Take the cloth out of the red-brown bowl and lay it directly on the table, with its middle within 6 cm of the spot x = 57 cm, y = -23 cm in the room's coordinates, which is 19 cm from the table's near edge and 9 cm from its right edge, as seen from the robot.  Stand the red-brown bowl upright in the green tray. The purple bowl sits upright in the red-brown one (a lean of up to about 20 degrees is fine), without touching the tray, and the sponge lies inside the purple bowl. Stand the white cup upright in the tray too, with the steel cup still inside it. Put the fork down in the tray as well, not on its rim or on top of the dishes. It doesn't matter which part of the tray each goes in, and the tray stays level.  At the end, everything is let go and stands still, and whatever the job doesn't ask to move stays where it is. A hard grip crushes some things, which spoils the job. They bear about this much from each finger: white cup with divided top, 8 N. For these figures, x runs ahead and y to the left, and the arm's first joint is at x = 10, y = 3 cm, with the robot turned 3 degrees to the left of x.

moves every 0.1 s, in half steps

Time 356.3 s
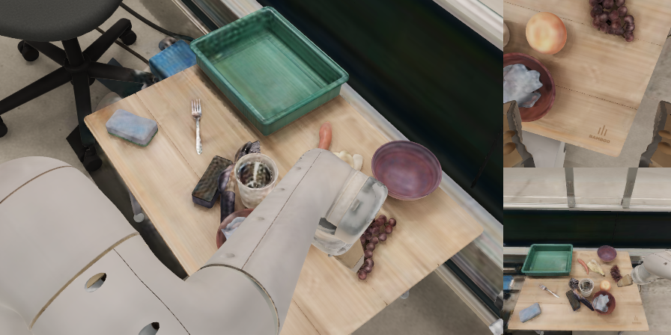C554 R533715365507598520422493562147e470593298

R483512510498486499460
R466524523498474499460
R463526528498452496460
R466524523496434495460
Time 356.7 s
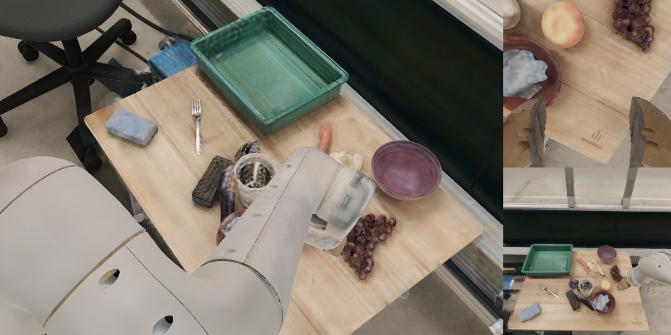C554 R528718369504598519408496538094e472594299

R469522519494430495463
R472522519495430494480
R472520522496430495494
R469520522495430496500
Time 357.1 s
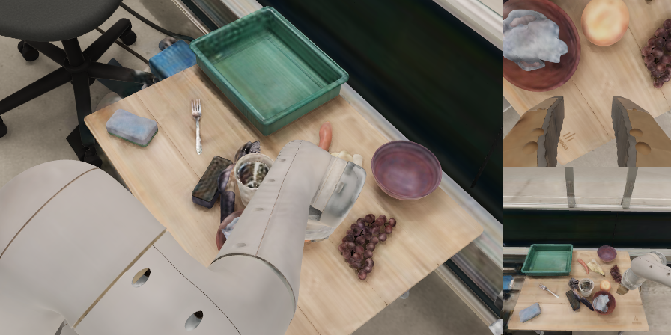C554 R522722372499599516401502486066e476597301

R471520523495430494500
R471522523495430494500
R469522519495428496500
R468522521495428496500
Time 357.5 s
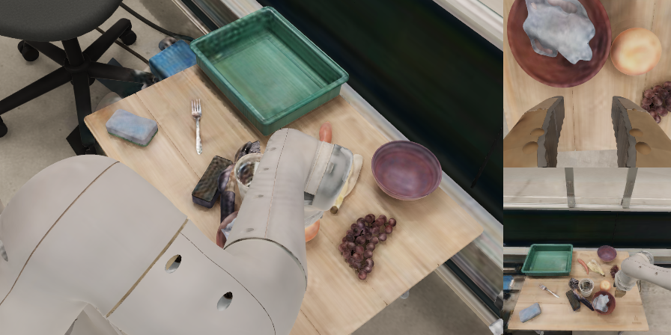C554 R517726376497599511423505437066e480599304

R470522521495430494500
R468522521495430494500
R469522519494428495500
R469522519494428495500
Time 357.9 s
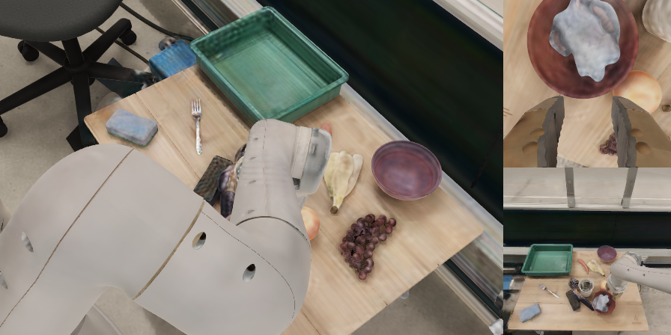C554 R512730379497600505466504406066e483601310

R469524522495430494500
R468524521495428494500
R465532522495446496500
R465538522497464498500
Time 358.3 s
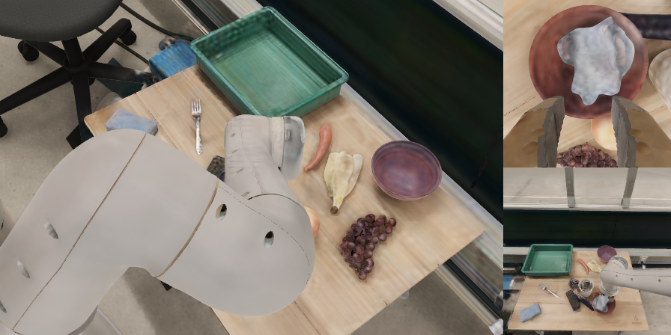C554 R506736384500600501509501400066e486603315

R477526515499482502500
R488508506
hold
hold
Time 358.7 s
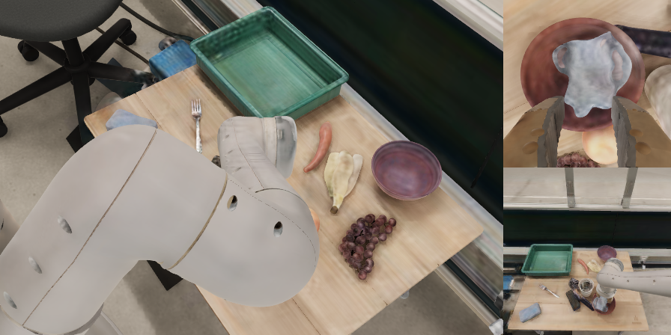C554 R504738385499600501514501401066e488604318

hold
R500524503
R501548506
R499558502
R498558496
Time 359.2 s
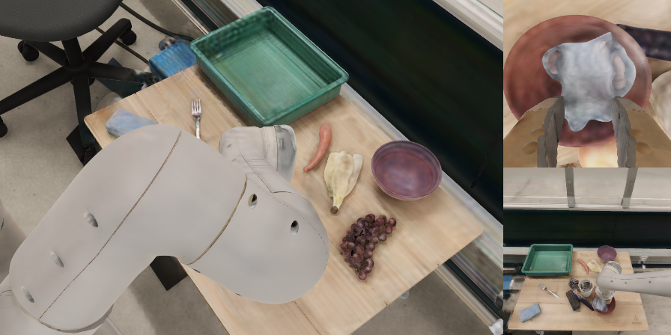C554 R505746386500600501514501401066e492608320

R497544493
R496532492
R499516494500502500460
R500510497500502500460
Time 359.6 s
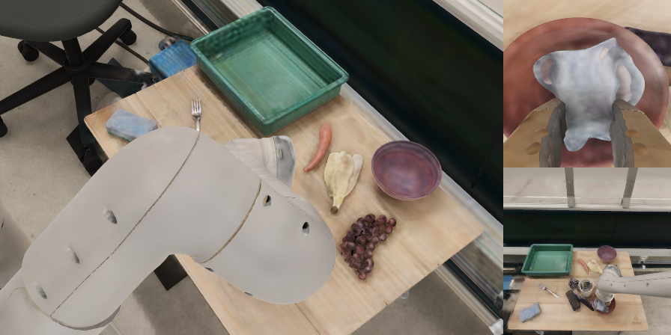C554 R504751385499600501513501401054e494611322

R500504497500500500460
R500504497500500500460
R500504497498500499460
R500504497
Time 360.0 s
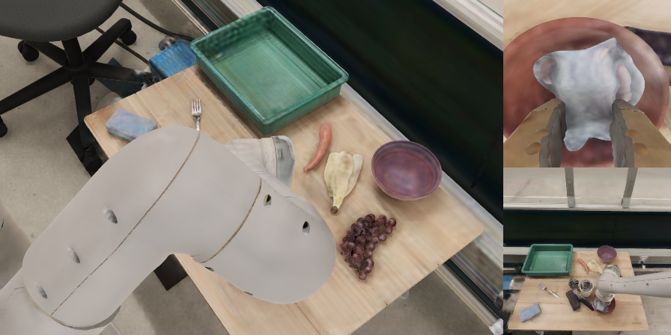C554 R504751385500600501513501401054e494611322

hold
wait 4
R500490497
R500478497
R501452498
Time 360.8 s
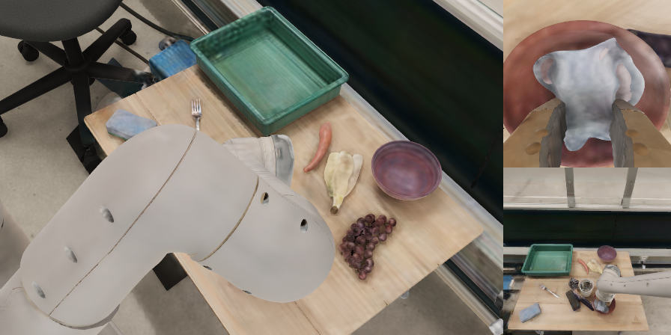C554 R504749384499600500513500401052e493609321

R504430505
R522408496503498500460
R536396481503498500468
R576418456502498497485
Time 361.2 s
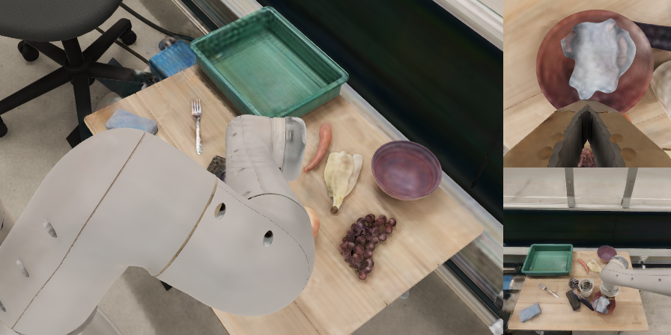C554 R509733381499600500516500401001e485602314

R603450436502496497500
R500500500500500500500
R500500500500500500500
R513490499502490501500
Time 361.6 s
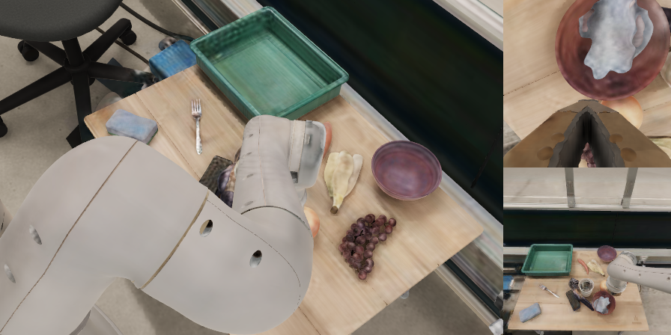C554 R515730376499600500520500402000e484601311

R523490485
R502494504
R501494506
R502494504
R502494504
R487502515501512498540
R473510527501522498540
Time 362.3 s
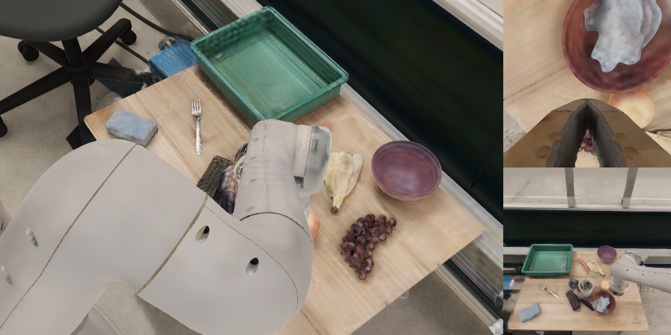C554 R515731376500600500511500401020e484601311

R455520542503536500540
R449526547503548500540
R455530539502538501528
R465530532502524501512
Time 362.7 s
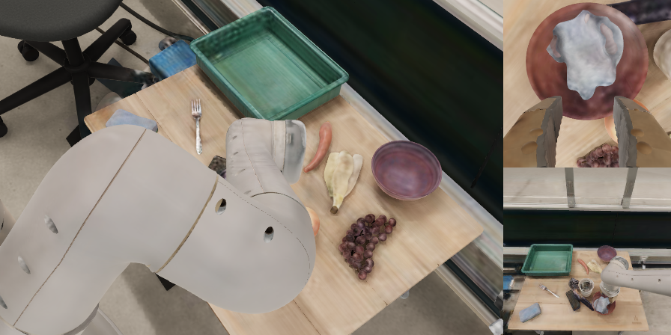C554 R507736382500600501481501402070e486602316

R482516519500512500500
R492502511
R498498506
R499498504
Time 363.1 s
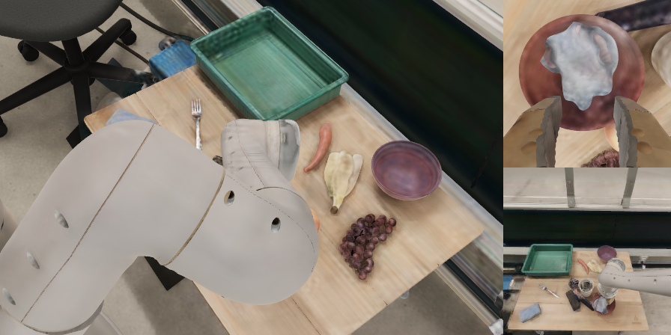C554 R505738384500600501478501402071e488603318

R499496504
R499496504
R499496504
R499496504
R499496504
R499498504
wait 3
R502520501
R502542501
R498554499
R498552496
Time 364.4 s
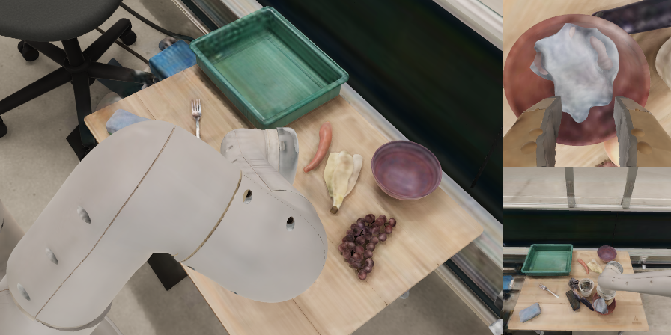C554 R505745385501600501478502402071e491607320

R498540496
R498530496
R500518497500498500460
R500508497500498500460
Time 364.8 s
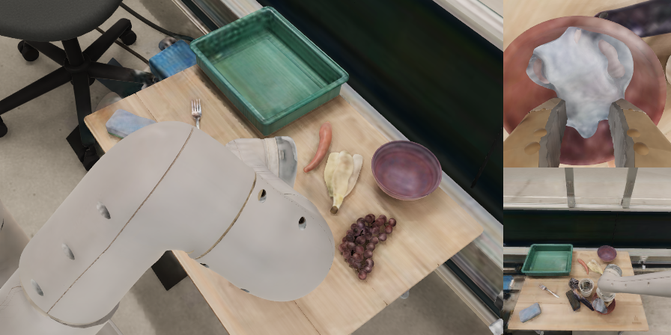C554 R505750384500600501479501402050e493609322

R500504497500500500460
R500504497500500500460
R500502497500500500460
R500502497500500500460
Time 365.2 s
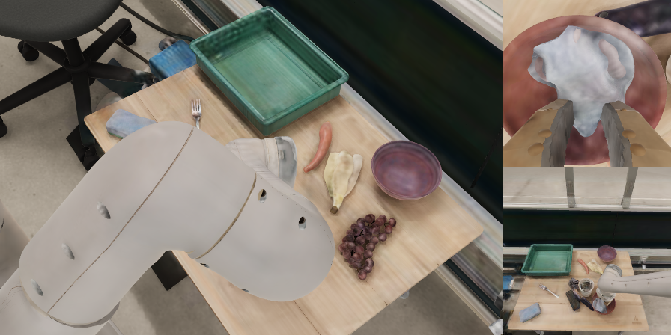C554 R505750384501600501479502402043e493609322

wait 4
R498494499500500500504
R498486499
R500472500
R502462501
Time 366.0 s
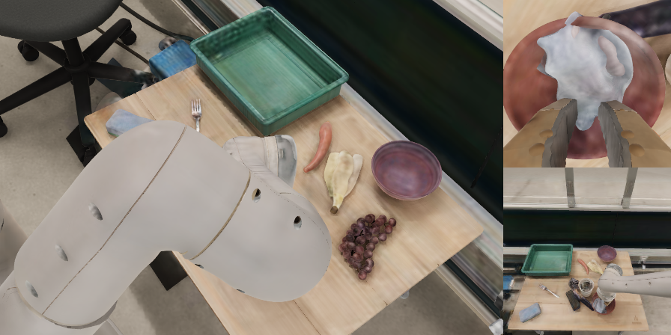C554 R505747384500600501479501402038e492608321

R503472502
R504486505
R502494504500500500514
R502496504
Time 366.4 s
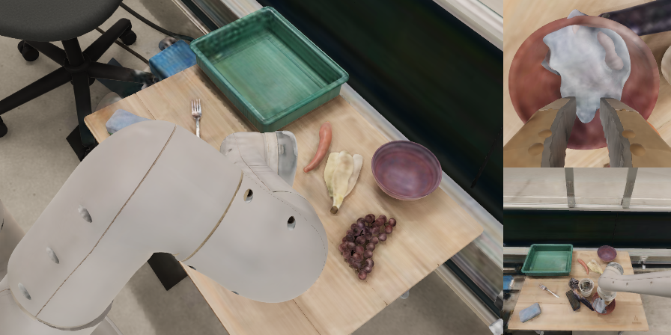C554 R505745384500600501479501402046e491606320

R502496504500500500493
R502496504500500500487
R502496504500500500493
R502496504
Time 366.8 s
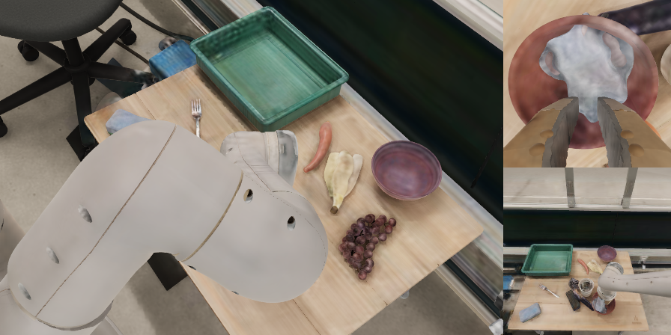C554 R505745384500600501479501402037e491606320

R502496504
hold
hold
hold
R498502503500494500523
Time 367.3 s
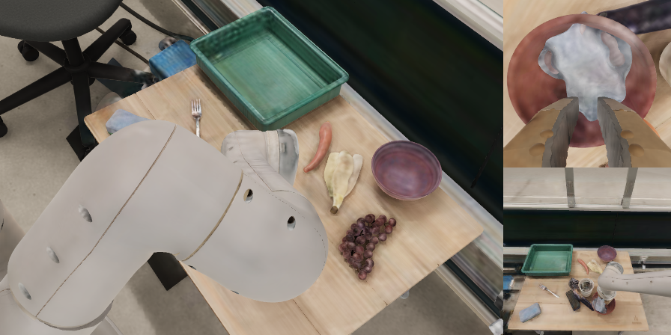C554 R505745384500600501479501402042e491606320

R496504505500490500523
R495512506500490500512
R496520505500490500500
R496526502
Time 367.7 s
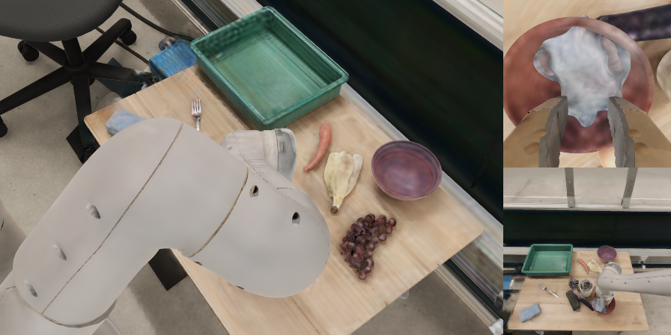C554 R505747386500600501486501401059e492608322

R497530500
R498530496
R497526493
R497516493
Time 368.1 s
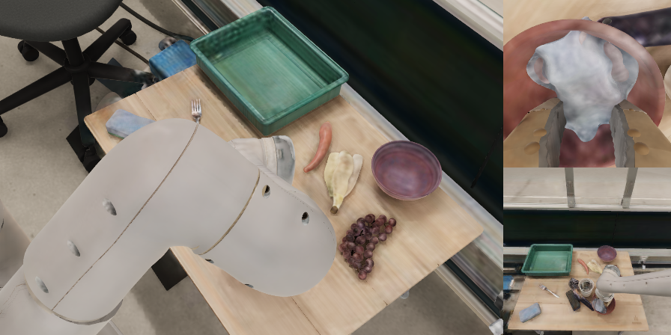C554 R504752385500600501487501401059e494610324

R498508496
R500504497
R500504497
R500502497
R500502497
R500502497
R500502497
R500502497
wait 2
R498506496
R495510496
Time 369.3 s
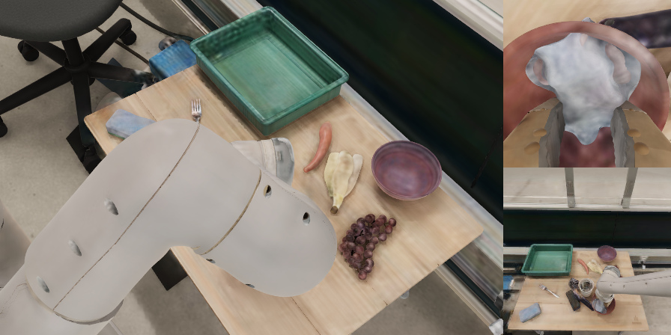C554 R504753385500600501487501401059e495611324

R494512495
R492512494
R494510495500500500460
R494506498500500500460
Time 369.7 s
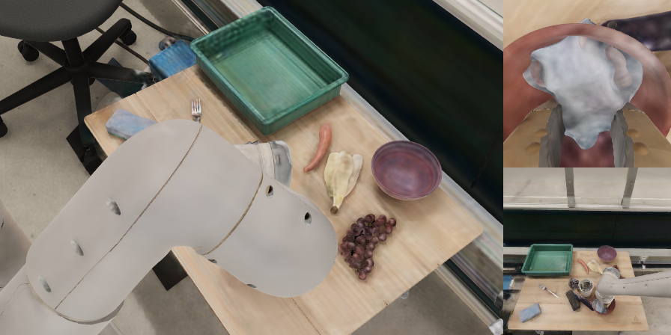C554 R504754385501600502486502401056e495611324

R495504496499500502460
R495504496499500502460
R495504496499500502460
R495504496
R495504496
R495504496
R495504496
R497504498
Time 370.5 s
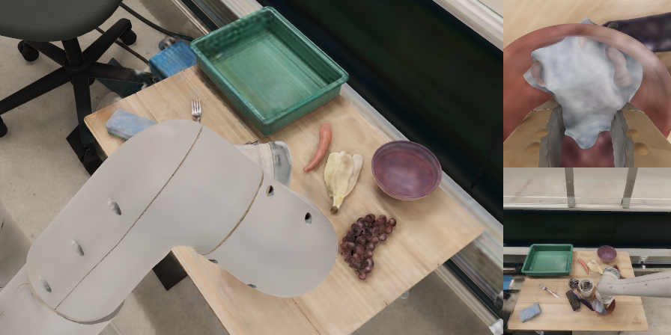C554 R503754385501600502486502401056e495611324

R497502498
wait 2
R498492499
R498482499
R502468501
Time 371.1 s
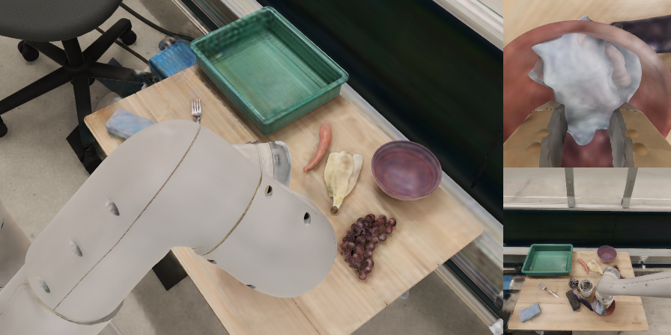C554 R502753384499600500486500401048e494610323

R505458504501500498494
R505468506
R507484507504500498506
R505492506
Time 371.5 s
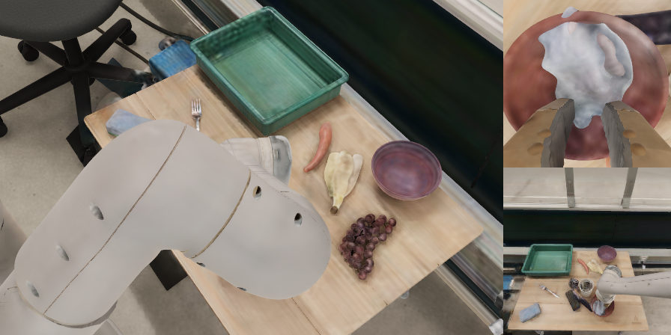C554 R502749383499600501486501401044e492608322

R505492506
R505492506
R505494506
R504496505
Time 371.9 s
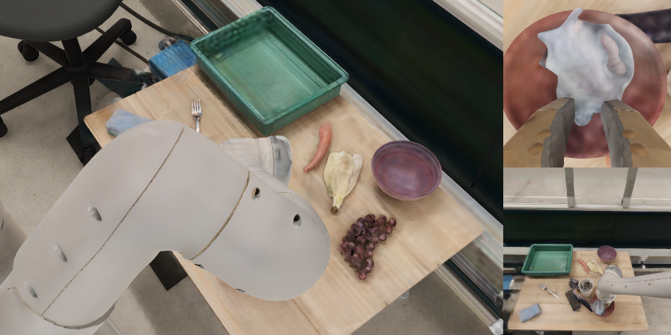C554 R502749383500600501486501401044e492608321

R504496505
R504496505
R504496505
R504496505
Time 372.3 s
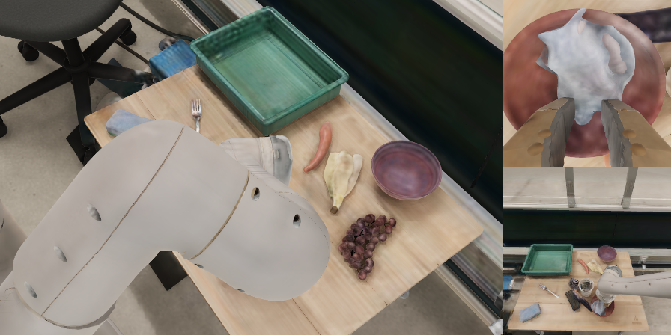C554 R503748384500600501486501401044e492608321

R502498504
hold
hold
hold
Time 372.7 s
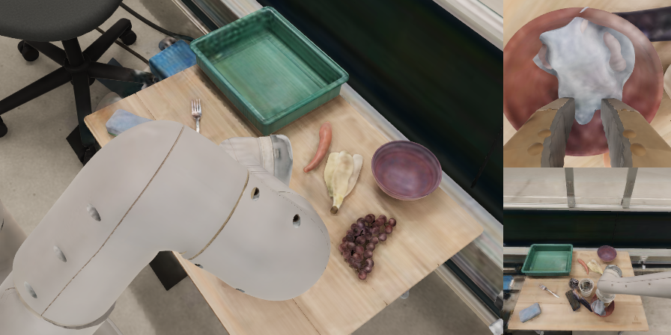C554 R503748384500600502486502401044e492608321

hold
hold
hold
hold
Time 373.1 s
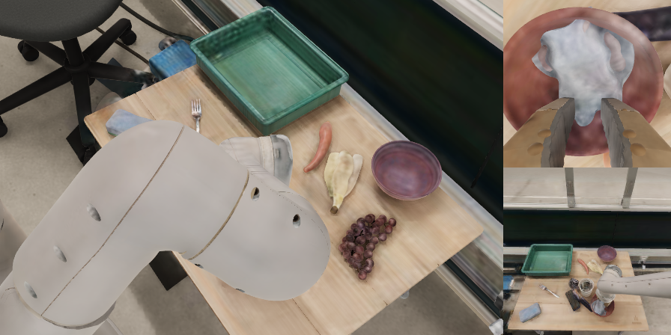C554 R503748384500600502486502401044e492608321

hold
hold
hold
R494498501500500500525
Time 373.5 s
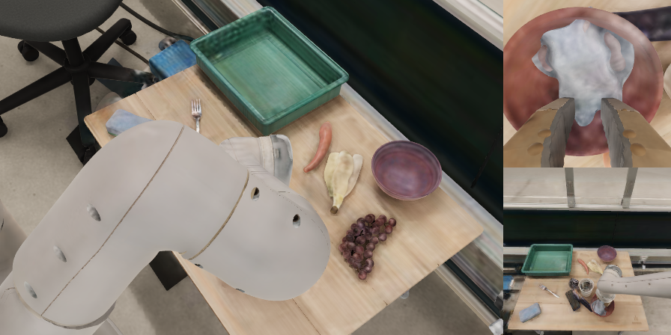C554 R503748384500600502486502401050e492608321

R490496500500500500525
R472498497500498500513
R459502495
R466508495
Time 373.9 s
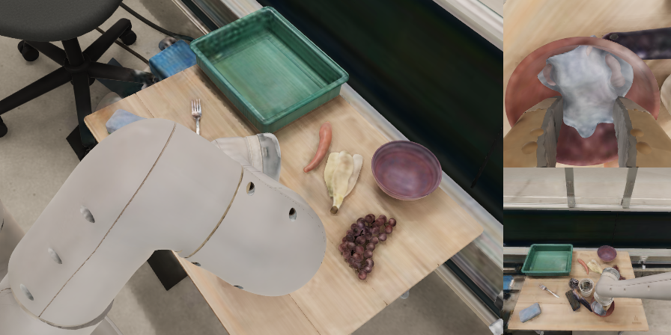C554 R498748384500600502486502401068e491607321

R477514498
R487516498
R494518498
R497512498497500500494
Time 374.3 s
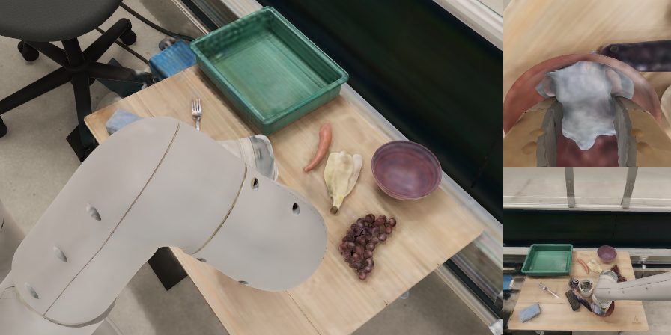C554 R496750385501600502487503401067e492607323

R496508495497502500494
R499504494499502502488
R500504493499500502488
R500504493499500502488
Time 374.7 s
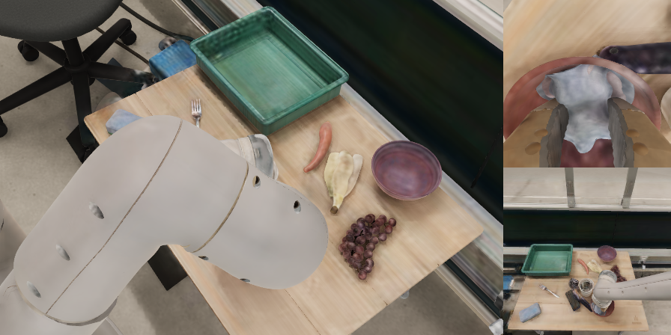C554 R495750385500600502487502401053e492608323

R499504494499500502490
R499504494497502500493
R500504493
R500504493
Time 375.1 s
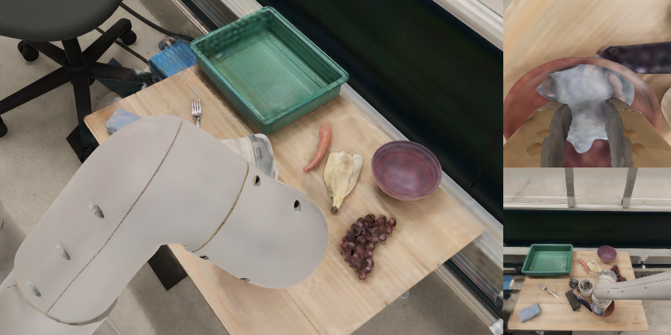C554 R495750385500600502487502401048e492608323

R500504493
R500504493500500500507
R500504493
R499504494
R499504494
R499504494
R502504494499500502509
R506502492
